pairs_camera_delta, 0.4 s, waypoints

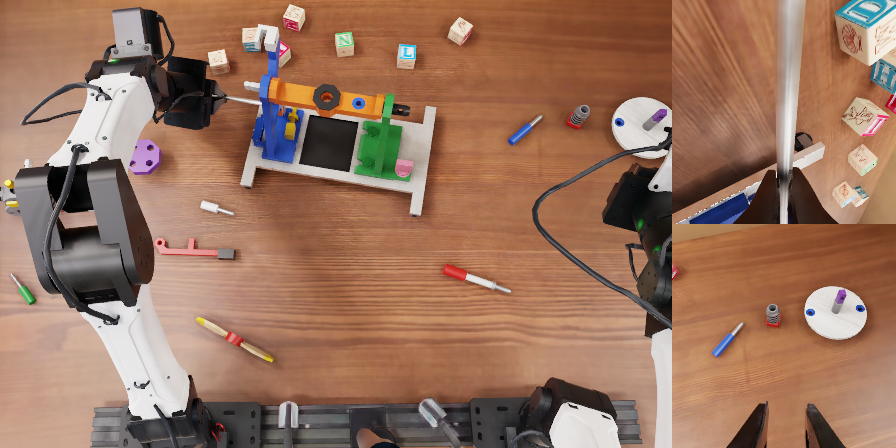R 380 -61 698, 23 -53 81, 96 27 -9, 19. L -192 -208 919, 38 -16 91, 15 -96 -24, 6. Camera 886, -1 -30 -95

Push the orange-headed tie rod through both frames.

R: position x=+0 y=+0 z=+0 grip=-1 | L: position x=+0 y=+3 z=+1 rotation rx=-0.3 ry=-0.4 rz=-0.1 grip=-6
